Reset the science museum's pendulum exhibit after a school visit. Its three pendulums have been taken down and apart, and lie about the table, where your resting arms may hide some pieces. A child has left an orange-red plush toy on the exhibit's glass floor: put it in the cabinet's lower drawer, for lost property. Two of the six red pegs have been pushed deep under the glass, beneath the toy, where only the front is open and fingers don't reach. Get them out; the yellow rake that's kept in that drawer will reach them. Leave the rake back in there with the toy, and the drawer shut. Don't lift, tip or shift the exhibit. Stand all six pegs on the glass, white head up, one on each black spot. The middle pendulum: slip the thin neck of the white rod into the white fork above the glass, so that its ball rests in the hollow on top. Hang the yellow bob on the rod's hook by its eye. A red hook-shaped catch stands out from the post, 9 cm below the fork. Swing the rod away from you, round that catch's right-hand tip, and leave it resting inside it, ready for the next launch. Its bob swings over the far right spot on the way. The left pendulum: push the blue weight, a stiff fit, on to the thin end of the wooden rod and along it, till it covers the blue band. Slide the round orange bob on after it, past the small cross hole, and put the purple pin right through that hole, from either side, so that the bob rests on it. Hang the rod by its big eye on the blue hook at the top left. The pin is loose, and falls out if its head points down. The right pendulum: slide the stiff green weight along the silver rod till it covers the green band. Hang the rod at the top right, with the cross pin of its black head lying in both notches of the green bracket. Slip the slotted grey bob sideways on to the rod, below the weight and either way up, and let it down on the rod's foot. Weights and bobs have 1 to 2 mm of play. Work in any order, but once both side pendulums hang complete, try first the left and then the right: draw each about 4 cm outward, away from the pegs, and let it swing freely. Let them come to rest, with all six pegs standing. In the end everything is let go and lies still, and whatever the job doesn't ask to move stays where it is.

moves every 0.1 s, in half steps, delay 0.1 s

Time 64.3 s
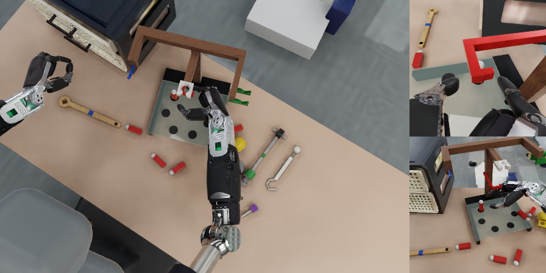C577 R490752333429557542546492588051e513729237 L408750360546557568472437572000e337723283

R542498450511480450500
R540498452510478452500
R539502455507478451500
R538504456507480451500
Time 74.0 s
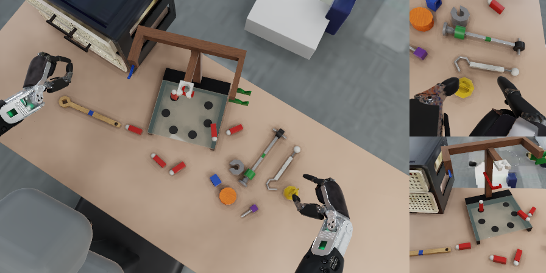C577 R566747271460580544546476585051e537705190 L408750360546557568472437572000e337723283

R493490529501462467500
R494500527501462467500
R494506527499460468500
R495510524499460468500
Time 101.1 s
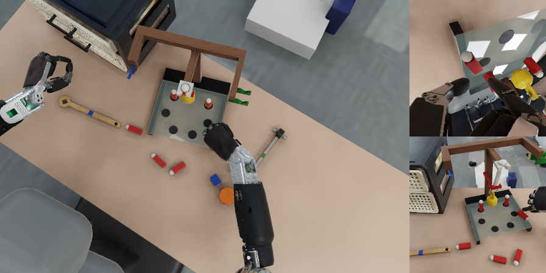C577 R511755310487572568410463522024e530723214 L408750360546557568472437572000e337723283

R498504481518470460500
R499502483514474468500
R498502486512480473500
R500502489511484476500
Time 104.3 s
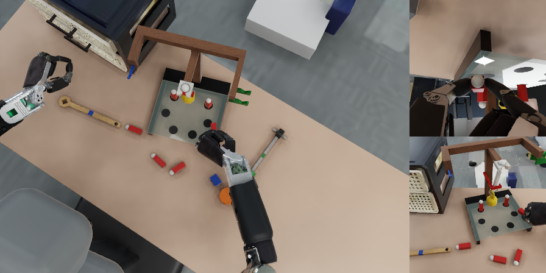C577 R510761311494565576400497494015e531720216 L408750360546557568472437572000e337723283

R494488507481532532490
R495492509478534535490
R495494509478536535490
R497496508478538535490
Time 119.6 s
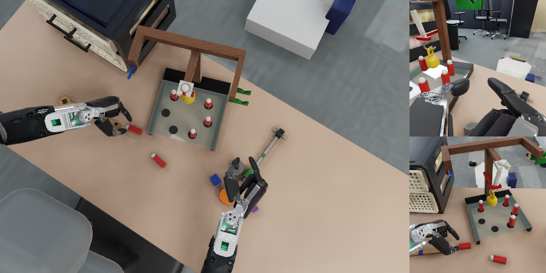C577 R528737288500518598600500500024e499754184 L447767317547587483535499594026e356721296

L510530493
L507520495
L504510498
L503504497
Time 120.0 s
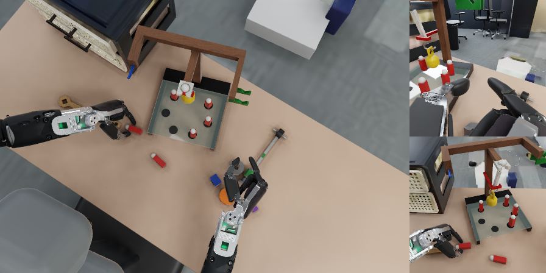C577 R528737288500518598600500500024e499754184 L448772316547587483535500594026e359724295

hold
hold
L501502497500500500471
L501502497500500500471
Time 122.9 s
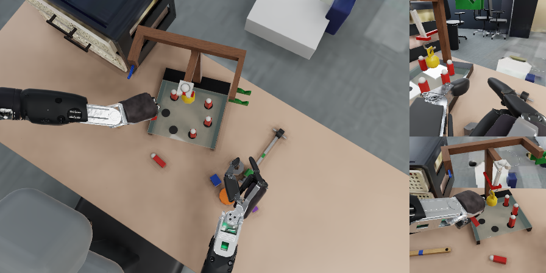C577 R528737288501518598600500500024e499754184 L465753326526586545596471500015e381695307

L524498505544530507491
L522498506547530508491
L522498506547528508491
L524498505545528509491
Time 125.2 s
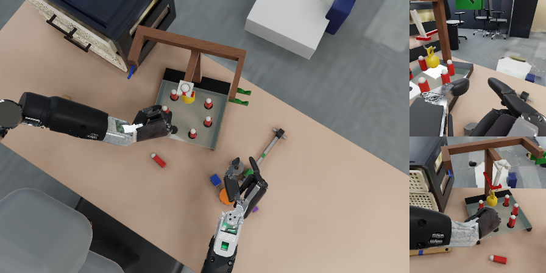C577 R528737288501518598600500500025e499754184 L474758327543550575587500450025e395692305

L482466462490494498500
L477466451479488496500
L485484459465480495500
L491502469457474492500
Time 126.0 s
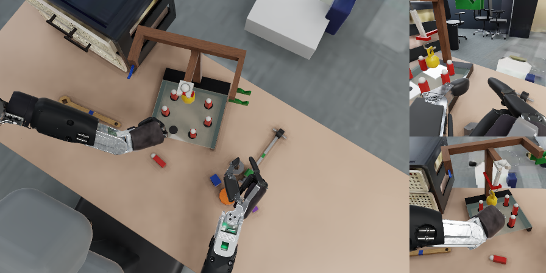C577 R528737288501518598600500500025e499754184 L469754313529578556596477482025e387693306

L493512479456470493500
L491512480456470493500
L493512479453470492500
L492512482454470494500
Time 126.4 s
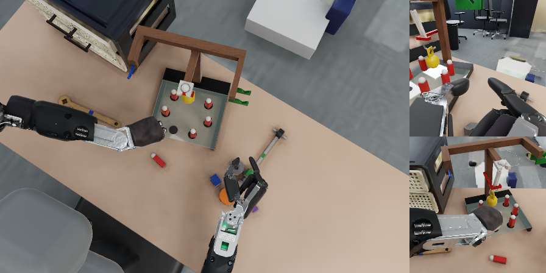C577 R528737288501518598600500500025e499754184 L468757308524592532595471512025e383700306

L492512482454470494500
L493512479454470494500
L494512476454472494500
L493512475454472494500
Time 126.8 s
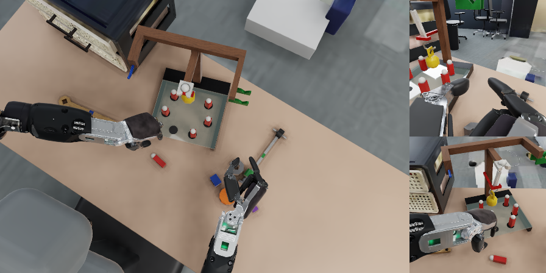C577 R528737288501518598600500500025e499754184 L467759304525597504588475542025e379709304

L494514476454470494500e478556479
L494514476456472493500e479558476
L494512476463476494500
L496510480470480496500
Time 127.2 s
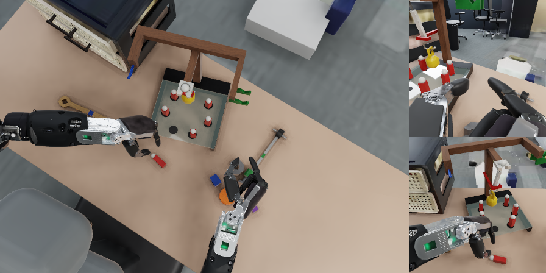C577 R528737288501518598600500500025e499754184 L466761299531593479575489565025e375718301

L497506482474486496500
L496506485479488496500
L498504490488494498500
L500502496
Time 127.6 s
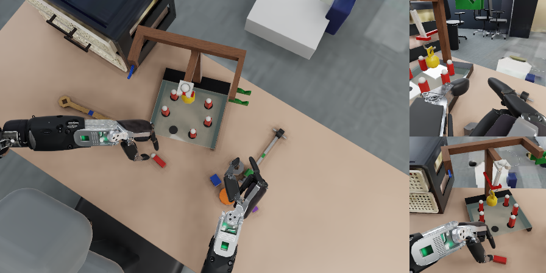C577 R528737288501518598600500500025e499754184 L465763296537587468568499573025e373724298

hold
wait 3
L504514494
L509532490
L510542487
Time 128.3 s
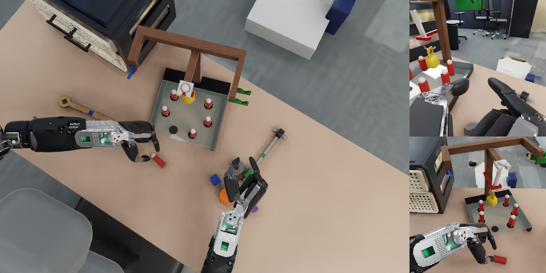C577 R528737288501518598600500500025e499754184 L466764295537587467568499573025e374725297

L509542490
L507532491
L504522494
L501510497
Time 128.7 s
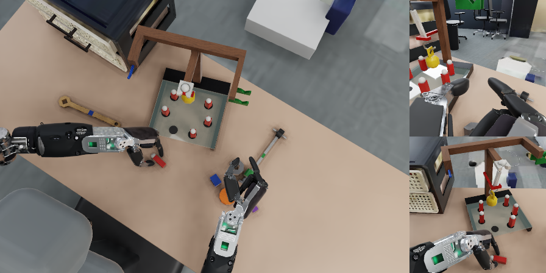C577 R528737288501518598600500500025e499754184 L468771293537587466568500573025e376728295

L499504498
L498502501
L498502501
L499502498
L498502501
L500502500
hold
L500502500500500500472
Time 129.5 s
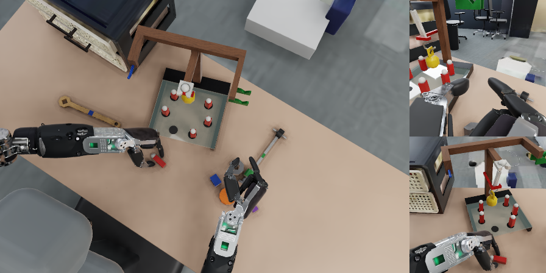C577 R528737288501518598600500500025e499754184 L468772293537587467568500573025e376729295

L500500500500500500472
L500500500500500500491
L500500500500500500491
L500500500500500500491
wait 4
L500484500
L500468500
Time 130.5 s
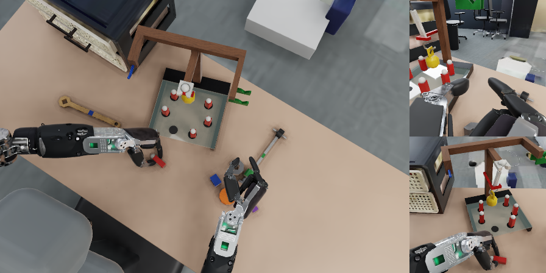C577 R528737288501518598600500500025e499754184 L468772293536587467568500573015e376728295

L504464509517512499491
L507470517530522500491
L510476519539528499491
L511482521541530500491
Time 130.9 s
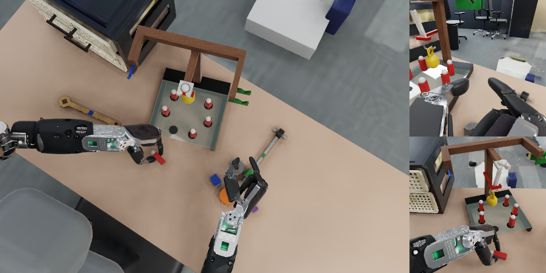C577 R528737288501518598600500500025e499754184 L469766295533591476575489565015e378723298

L510484519544530501491
L509484522544530501491
L510486519542532502491
L510486519542530502491
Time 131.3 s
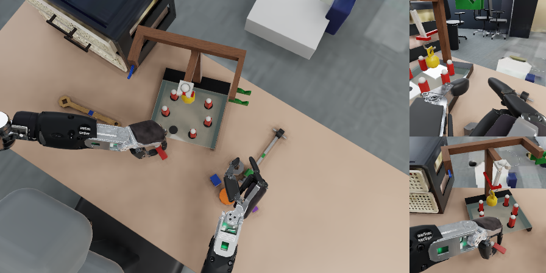C577 R528737288501518598600500500025e499754184 L471763299530595499588473540015e381715302

L509486522544530501491
L509486520544530501491
L508486518544530501491
L509486516544532501491
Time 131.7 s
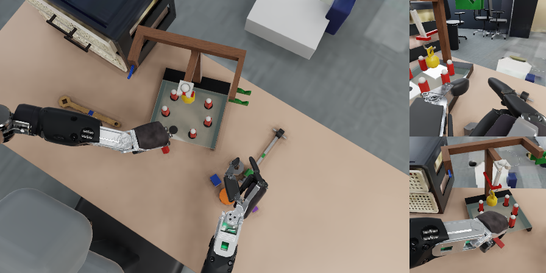C577 R528737288501518598600500500025e499754184 L473761303532592523593465509015e385707304

L510488518542532502491
L508488518542530502491
L509486520544530501491
L508486518544532501491
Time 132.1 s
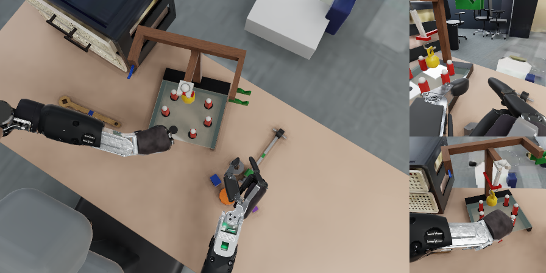C577 R528737288501518598600500500025e499754184 L476759307539582543592469476015e388701305

L510486518542530502491
L509486520542530502491
L510486519542530502491
L509488522542530502491
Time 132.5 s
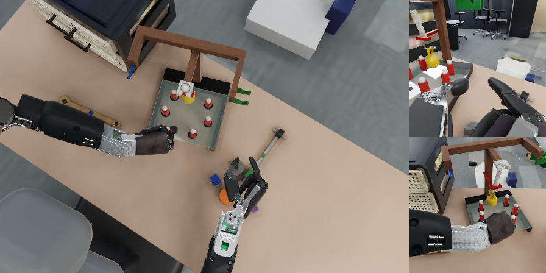C577 R528737288501518598600500500025e499754184 L478756311550566556583482447015e391695305

L510492519537528499491e508490499
L510494518533522501491e506496499
L504512509518512501491
L502522506507506501491
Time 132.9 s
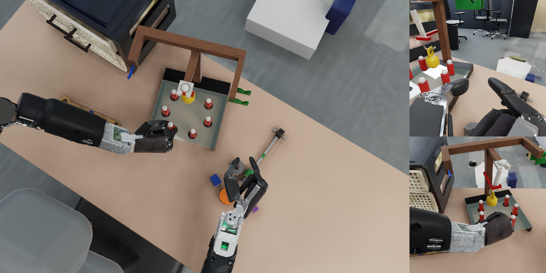C577 R528737288501518598600500500025e499754184 L480754314561551561572498430015e393693305

L501524502
L500518500
L500510500
hold
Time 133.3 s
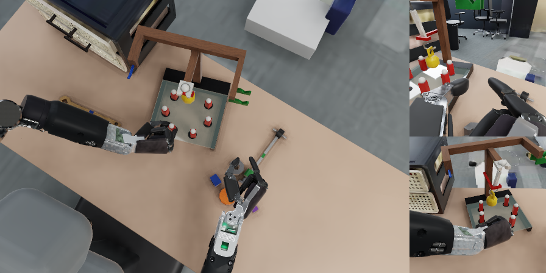C577 R528737288501518598600500500025e499754184 L480758315562550561570500429015e394695305

hold
hold
L500500500500500500522
L500500500500500500522
L500500500500500500512
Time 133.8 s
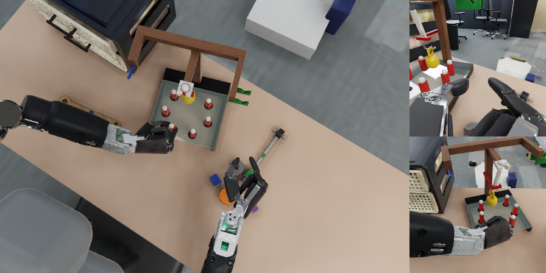C577 R528737288501518598600500500025e499754184 L480759315562550561570500429019e394695305

L500500500500500500505
hold
hold
R505506502494492487496 L496492495
R511512506492482475500 L489484489
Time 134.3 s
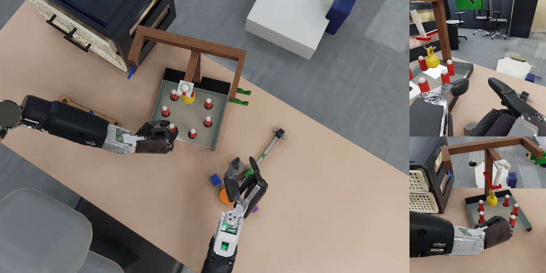C577 R528738288500519598600498501025e500753183 L480758315562550561570500429025e394695305

R516516506488476466500 L480472484
R517516508486476462500 L476466480
R517516508485474461500 L457468490
R515518509485470459500 L439474504
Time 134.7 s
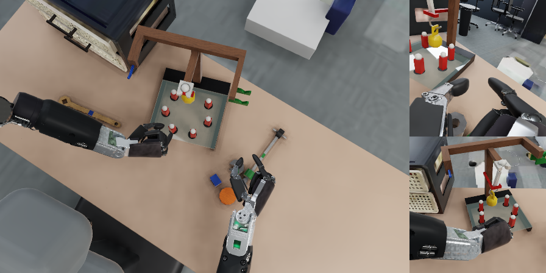C577 R531741289489529595595474519025e511746181 L475753311562550561570500429025e389690306

R516518506486470456500 L425486523
R516516506486472458500 L424494530
R514514507485472459500 L422500536
R515514509484472457500 L422500536
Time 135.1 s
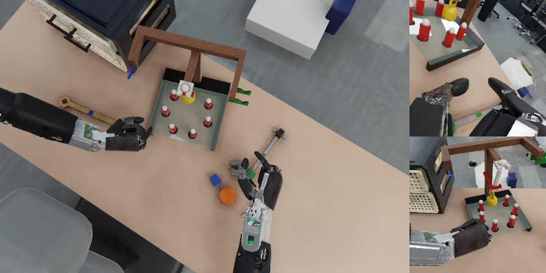C577 R534745290480544588576451542025e522736183 L461751316562550561570500429025e376685307

R514514507486470456500 L422498536
R514512507486470458500 L421498534e426492490
R514512507486472458500 L421498534e428494485
R514512507486472458500 L421500534
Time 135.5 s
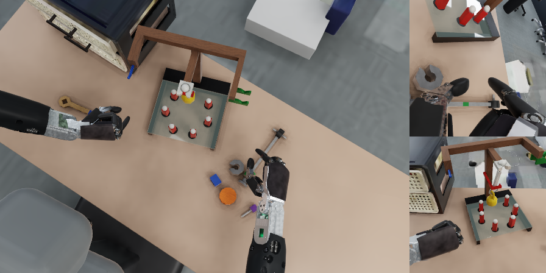C577 R536748292478559577546436562025e529728187 L445750323562550561570500429025e362682306

R514512507485472459500 L423500533
R514510507484470457500 L421500534
R514510507486470456500 L424498535
R514512507486472458500 L424498537
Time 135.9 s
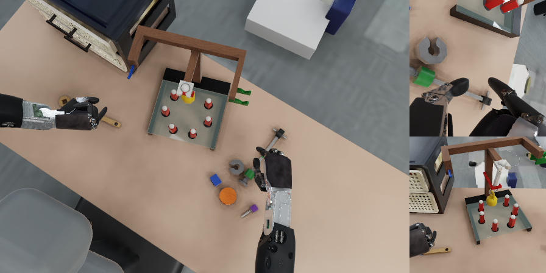C577 R539751293483574565510435576025e533721192 L429750330562550560570499428025e351679302

R512512508486472458500 L433498531
R512510508486472458500 L440498528
R514512507485472459500 L457498521
R514512507485470459500 L468500516
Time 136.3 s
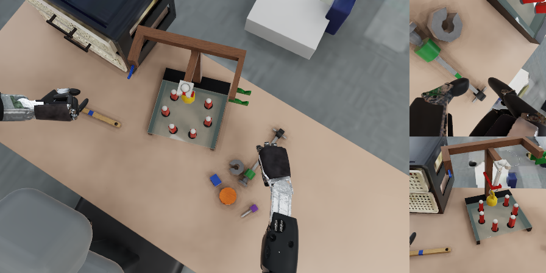C577 R541754294495584554473446580025e535717198 L416750336562550560570499429025e343677298

R515512509486470458500 L475500513
R515514509486472458500 L473500514
R513516510487472460500 L482500508
R513516510487470460500 L493500503
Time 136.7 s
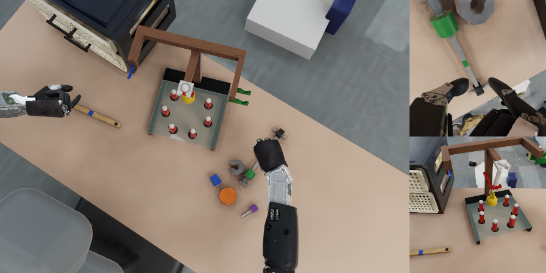C577 R545757295512588545442469576025e535715203 L411750338562550560570500429025e341676297

R510514509488474466500
R508512509490480472500
R510510509492482475500
R508510508492484477500
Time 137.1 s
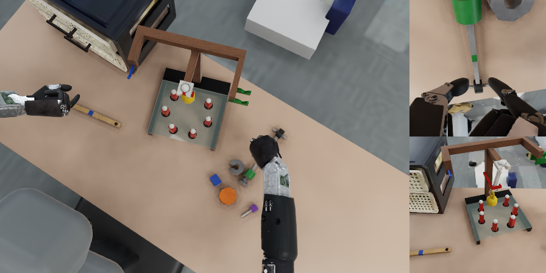C577 R547760297526587541425492565025e535713208 L411750339562550561570500429025e341676297

R504506505496492486500
hold
hold
hold
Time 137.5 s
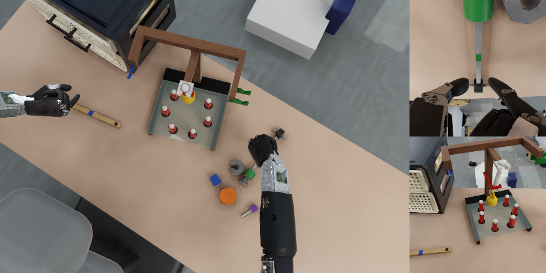C577 R548761298531586540421500561025e535713210 L411750339562550561570500429025e341676297

R503516507
R507532512
R507538512
R510536513
R507528510
